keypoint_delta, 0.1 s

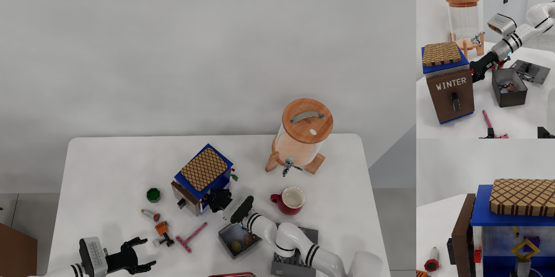R -3 1224 386, -64 50 58, 67 0 74, 15. L -188 1124 176, 75 56 35, 42 0 -91, 62. Camera 1328, -1 90 44, 100 1 0

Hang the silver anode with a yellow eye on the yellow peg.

R479509518509499511489499489 L500500500
